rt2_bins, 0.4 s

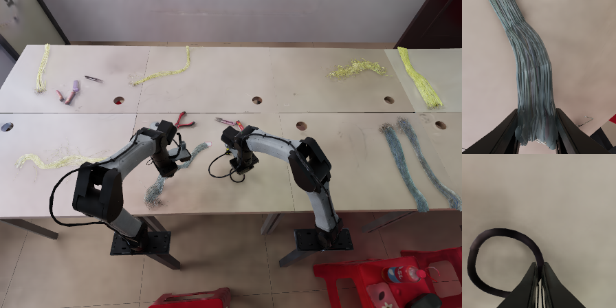R 277 -49 29, -4 -1 -100, 52 -85 -1, 7. L 257 250 79, 2 -3 -100, -84 -55 0, 33. Camera -184 31 968, 50 -3 -86, -2 -100 2

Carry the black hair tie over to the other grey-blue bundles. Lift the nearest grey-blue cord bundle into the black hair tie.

0 135 128 139 152 137 161 255 119 69 181 112 114 128 255
